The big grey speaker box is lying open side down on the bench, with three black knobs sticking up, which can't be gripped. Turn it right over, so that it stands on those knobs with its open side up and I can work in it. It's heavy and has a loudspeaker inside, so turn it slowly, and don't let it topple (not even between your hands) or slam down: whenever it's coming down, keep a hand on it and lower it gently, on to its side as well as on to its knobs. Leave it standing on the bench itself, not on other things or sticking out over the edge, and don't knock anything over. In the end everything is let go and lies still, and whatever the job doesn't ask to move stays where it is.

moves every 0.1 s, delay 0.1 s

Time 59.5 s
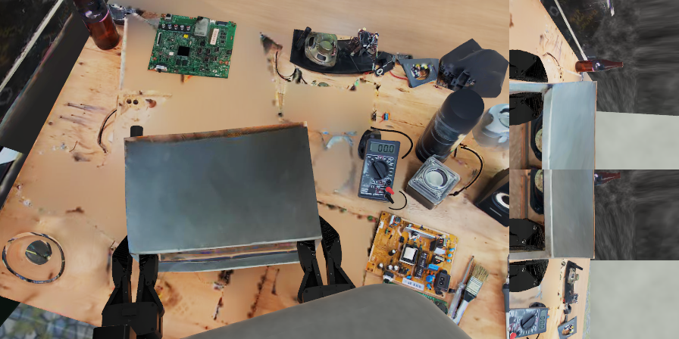C570 R528703307491517598600500509009e588652189 L456703300491518598600501509010e427647174

R497480510496501500492 L498479513496501499492
R496480510496501500492 L497478514496501499492
R496479510496501500492 L497477514497501499492
R496479509496502501492 L497477515497502499492
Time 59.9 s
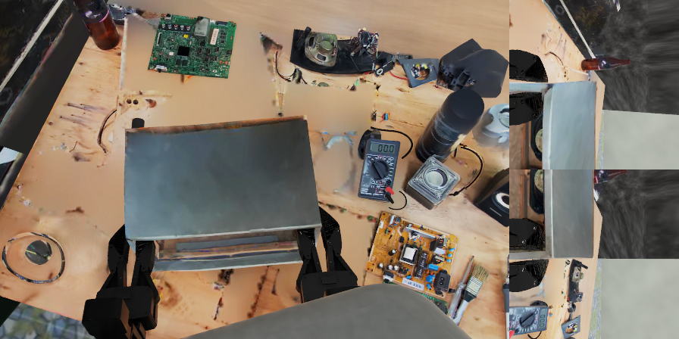C570 R528699310493528596600499507009e589652188 L456699304493529595600501507010e422645174

R496479509496502501492 L496477515497502499492
R495480510496502501492 L496477516498502499492
R495480511497502501492 L496477517498501499492
R496480512497502501492 L496478518498501499492
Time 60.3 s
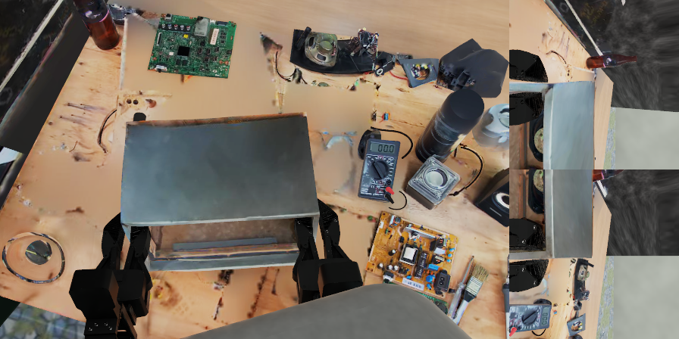C570 R527695312496536593600499505009e588652189 L455696308496538592600501505010e418644176

R496481512496502501492 L496478518498502499492
R496481513496502501492 L496479519498502499492
R496482514497502501492e494507515 L497479520498501500492
R496483516497501501492e495507519 L497480521498501500492
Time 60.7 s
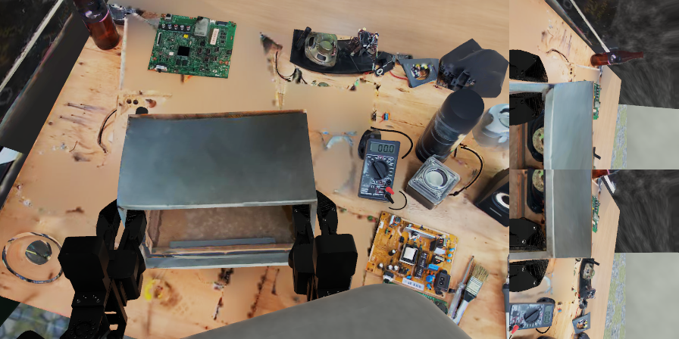C570 R526692315499545589600499502009e585655193 L454693313498546589600501502010e416646181

R496483517497501501492 L497480522497501499492
R496484518497501502492 L497481523497501499492
R496486519497501502492 L497482524498501499492
R497488521496501502492 L497483526498500500491
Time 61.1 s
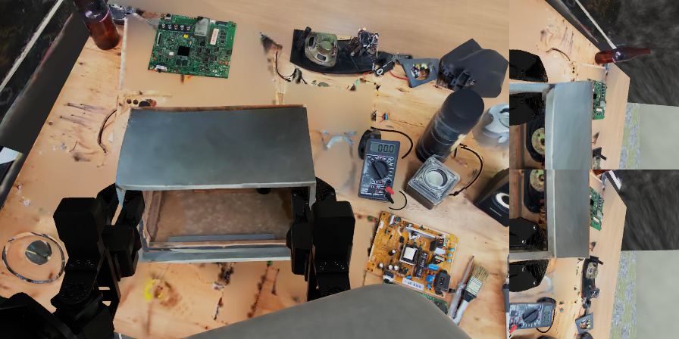C570 R526690320500552586600499501009e582657200 L454691319500553585600500500010e416649190

R498489523496501502492e493506531 L498484527498499500491
R499491525496501502492e497505535 L500485528497499500491
R501493526496500502492 L501486528497500501492
R502496526495500502492 L503487528497500501492
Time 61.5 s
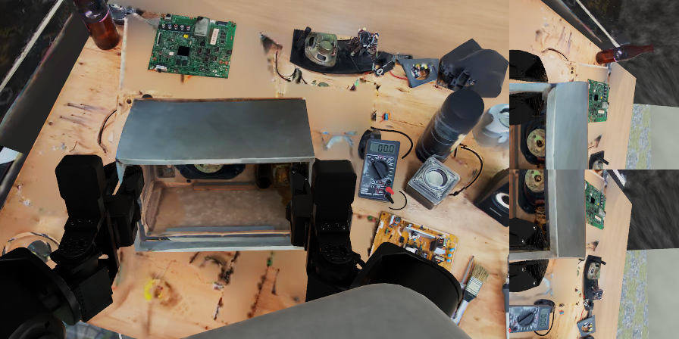C570 R526688328499558582600501500009e579659211 L453689328498560580600503500009e419654203

R504498525495500502492 L505488528496500500492e520511540
R504500525494500501491e498499534 L505489528496500499492e521509540
R505501525494501500491e501497537 L506489527496500498492
R504502525494500499491 L505491526496500498492
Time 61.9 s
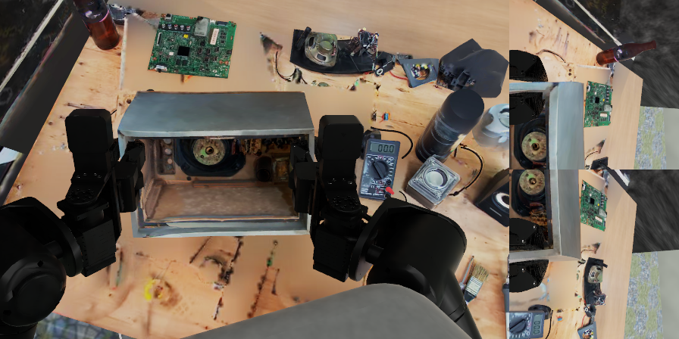C570 R526688336497564577600505501010e576660221 L454688336496565576600505500009e425657216

R503503523494500499491 L504494526496500499492
R502504523494500500491 L503497525496500499492
R501505522494500500492e502491535 L502499524495499499492e497490537
R499506522493500500492e506488537 L500502523494499499492e493487537
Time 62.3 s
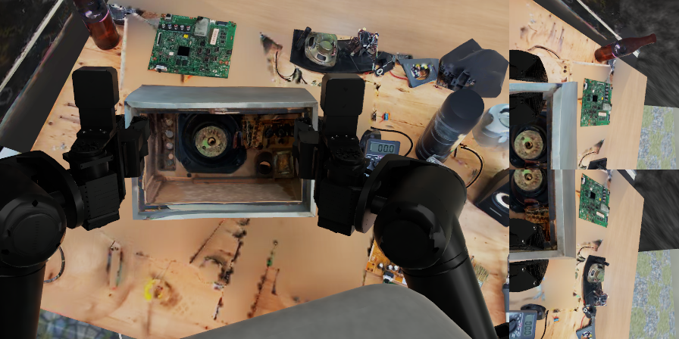C570 R528689346497570571600505499009e574657236 L455686346496571570600504501009e430655233

R498506523493499499492 L499504524493500500492
R497507523493498499492 L498506523493500501491
R495507522494499501492 L497508523493499501491e496483532
R495509522493499501492e501483532 L497510522493499500491e493480531
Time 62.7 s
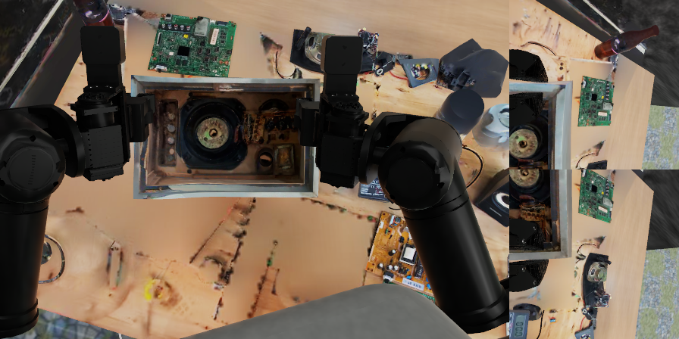C570 R529691355498576565600503499009e574653248 L456687355497576565600504500010e430651245

R495510521493499501492e503480534 L496511521493500501491
R495512521493498500492 L496512521493500501491
R495513520493498500492 L496513520492499501491
R494514519493498500492 L496515519492499501491e499474530
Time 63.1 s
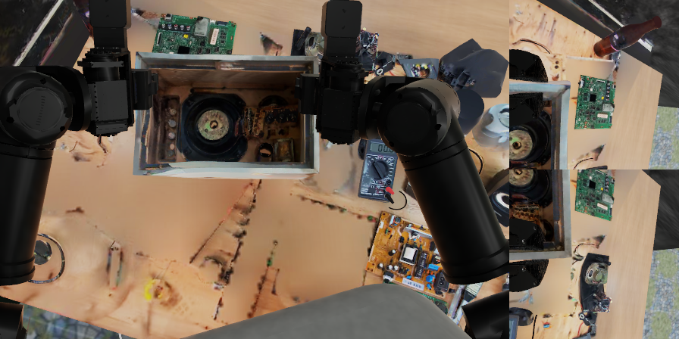C570 R529693365496581559600505499009e575645260 L456689365497581559600504500010e430642257

R494514519493498499492e494474530 L496515519492500501491e499472529
R494514516493499499492e494472529 L495516516493500501491
R494513513493498500492 L495515513493499501491
R494509506495498500492 L496511506495499501491
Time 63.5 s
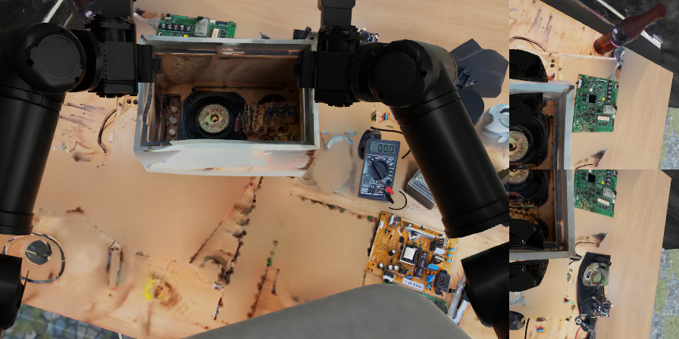C570 R529698374496586551600505499009e572635272 L456694374496586551600504500010e433632269

R494509504496499500492 L496511504496500501491
R494510505496499500492 L496512505496500501491
R494508503497498500492 L496510503496499501491
R494507501497498500492e497486510 L496510501496499501491e502484510
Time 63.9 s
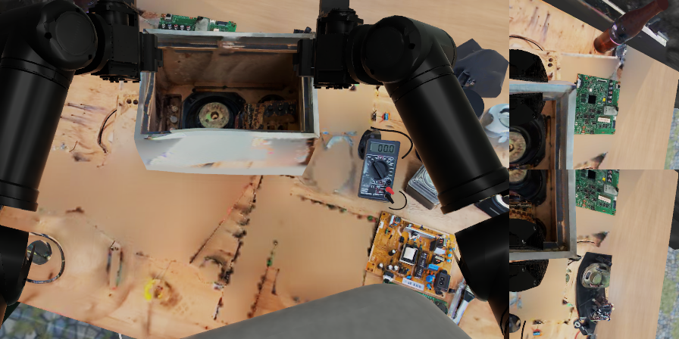C570 R529700378496588548600505499009e569629277 L456696377496588548600504500010e436625275

R494508501497499500492e496485510 L496510501496500500491e502484510
R495507501497498500492 L495510501496500501491
R495506498 L496508498
R495505498 L496508498
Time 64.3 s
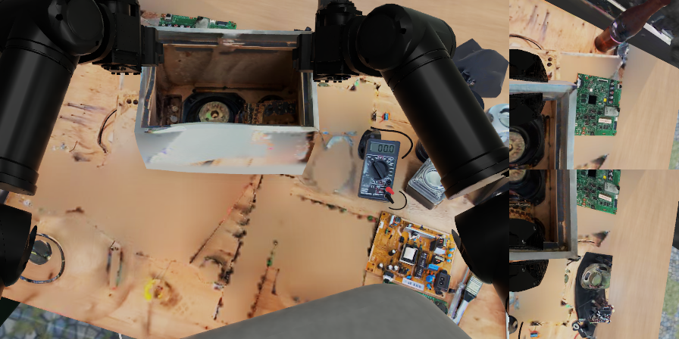C570 R529702379496589546600505500008e567623281 L456697379496589545600504500010e438620278

R494506499497499500492 L496508499497500500491
R494507499497499500492 L496509499
R494506498 L496508498
R495505498 L497508498
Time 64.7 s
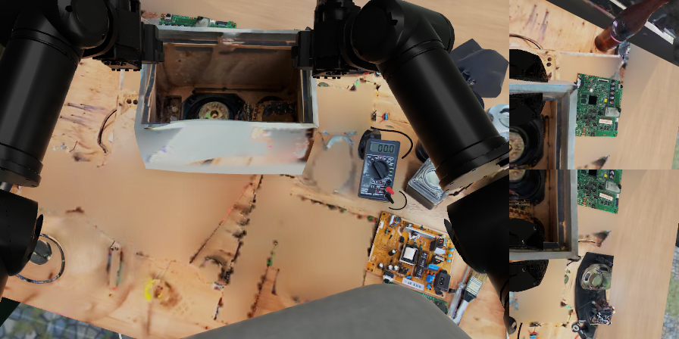C570 R529703380496590544600505500008e565621282 L456698381496590544600504500010e440617280

R495504497 L497507497
R495503496e498494503 L497506496e502495503
R495503496e499494503 L497505495e501496502
R495503496 L496505495
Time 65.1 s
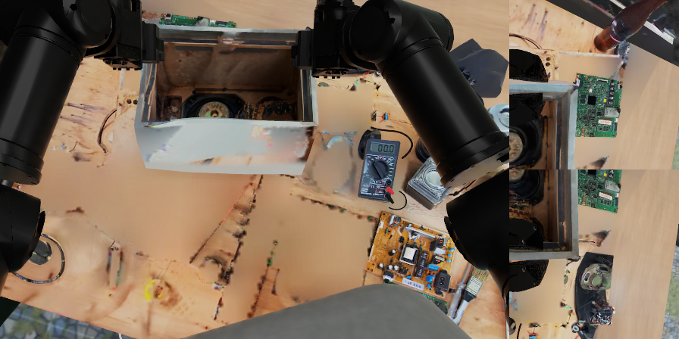C570 R529704381496590544600505499008e565619283 L456699381496590544600504500010e441616281

R495503496 L497505495e503498502
R496502496 L498505496e503498502
R496502496 L498505496e503497502
R496502497e496498501 L498505496
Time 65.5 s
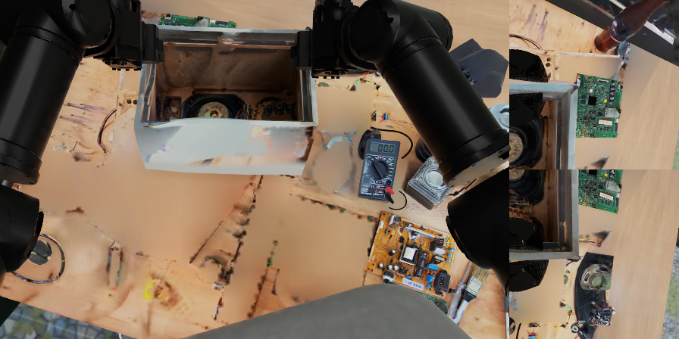C570 R529704381496590544600504500008e565619283 L456699381496590544600504500010e441616281

R496502497 L498504496e503498501
R496502497 L498504496e503498501
R497502497 L498504496e503498501
R497501498 L499503497e503498502
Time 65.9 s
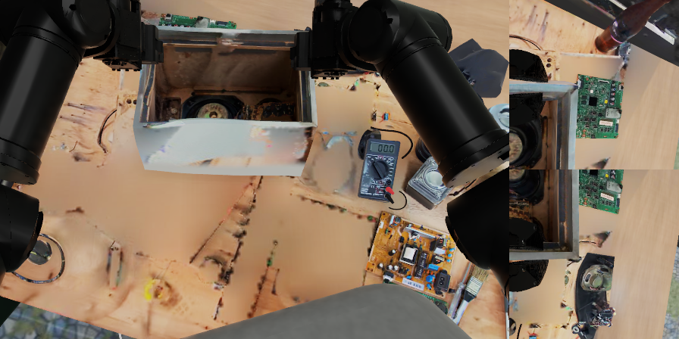C570 R528704380496590544600505500008e565619283 L456699381496590544600505500010e440616281

R497501498 L499503497e503498502
R497501498 L499503497e503498502
R498501498 L499503497e504498502
R498501499 L499503498e504498502
L500502498e504497502
L501502499
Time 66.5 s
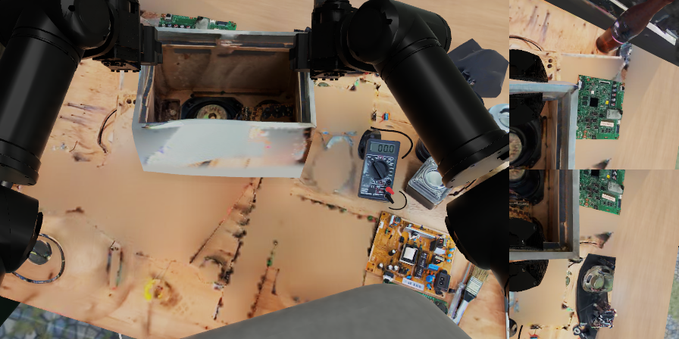C570 R528704380496590543600505500008e565619283 L455700380496590543600505500010e440616280

L501502499e504497502
hold
hold
hold
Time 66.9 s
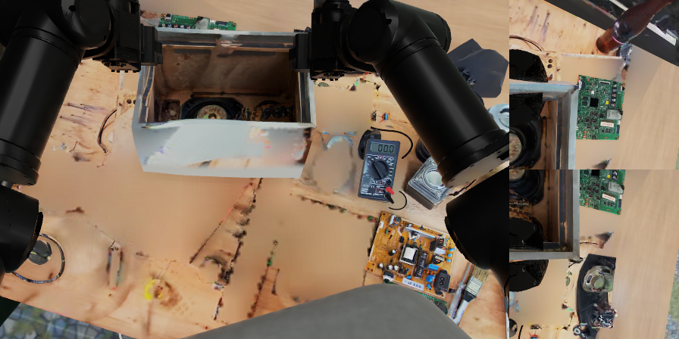C570 R528704380496590543600505500008e565619283 L455700380495590543600505500010e441616281

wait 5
R500500501 L500502500
R500501502 L500503501
R499500502499500500534e495493503 L500502501499500500533e507493504
R499500501499500500534e496494502 L500502500499500501533e505495503
R501498502500500500529 L501499501500500501528
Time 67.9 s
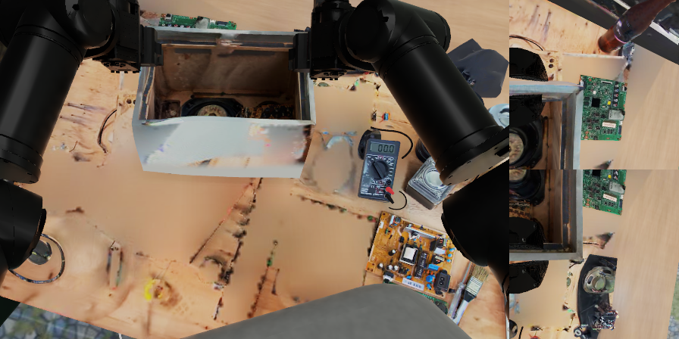C570 R525705380494591542600507501029e563618284 L454703379495591541600505500030e442615281

R508499504501501499512 L503493506502500500512
R509499504 L503493506
R507499503 L502494505
R505499503 L501497503
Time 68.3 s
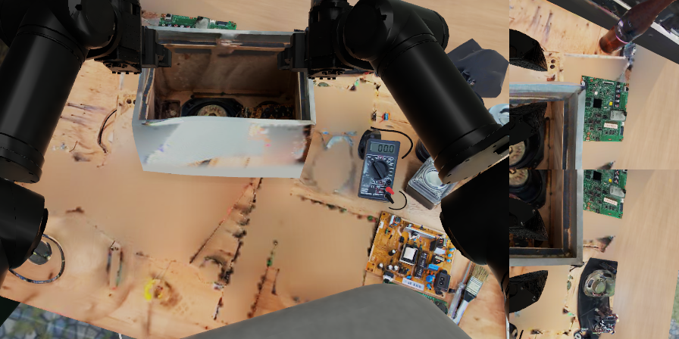C570 R526705380494590542600506501040e564617284 L455701380495591542600505500041e442615281

R504500502 L500498502
R504488496 L502488496
R503477490 L502477490
R501465484 L503464484
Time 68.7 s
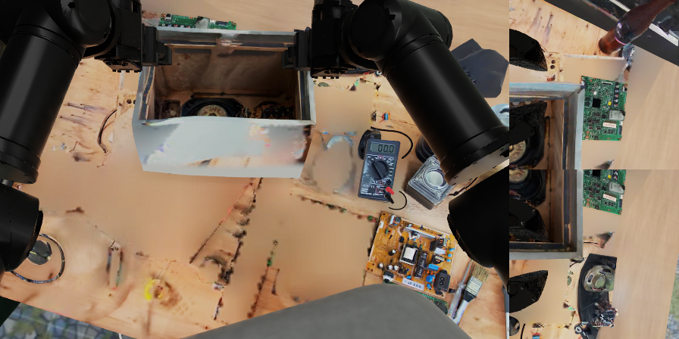C570 R528700378496590543600505500040e568620282 L455697378494591542600506501041e439617279

R501458478 L504457480
R501457473 L505456475
R501459470 L505459471
R502469468 L504468470
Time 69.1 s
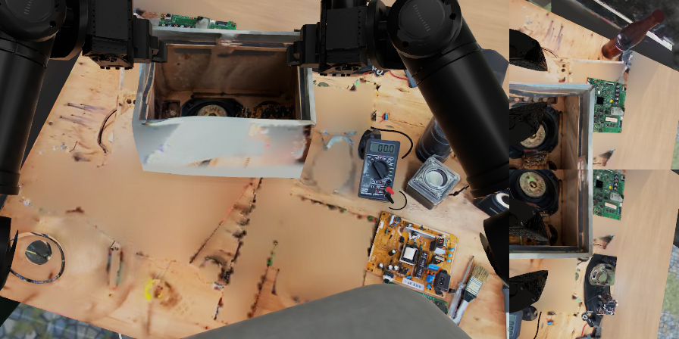C570 R529684367496591542600505500040e577627277 L456680367494591542600507501041e432624274

R502475469 L504475471e485515484
R502488481e516505493 L503488483e484506490
R500496494e511498499 L496499494
R502501500 L500501498
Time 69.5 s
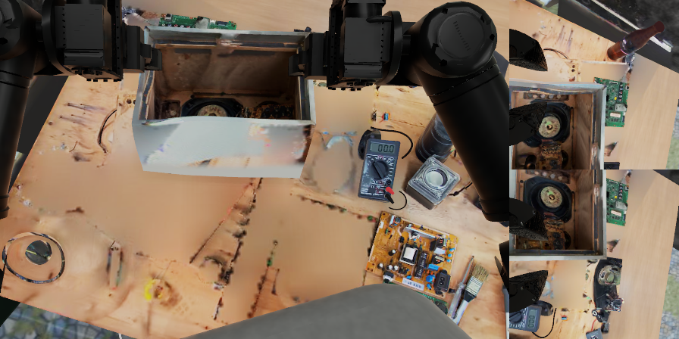C570 R529677360494590543600506500040e581631273 L457673360495590543600505501041e428629270

hold
hold
hold
hold
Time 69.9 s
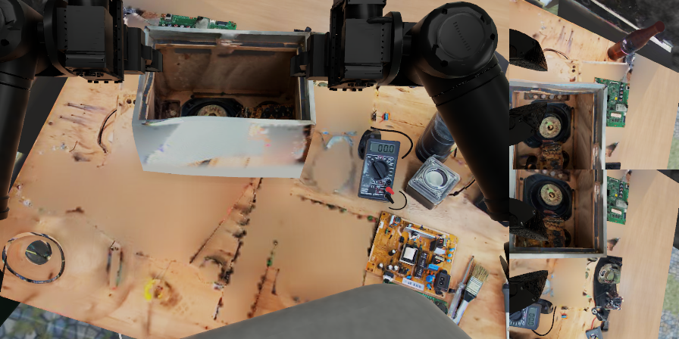C570 R529678360495590543600506500040e582631273 L457674360495590543600505501041e428629270

hold
hold
hold
hold
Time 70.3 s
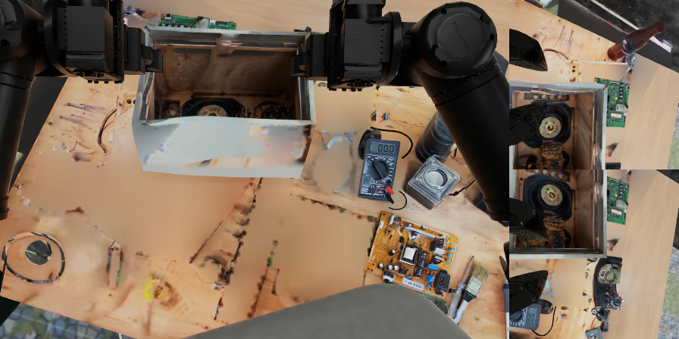C570 R529678360495590543600506500040e582631273 L457674360495590543600505501041e428629270

hold
hold
hold
hold
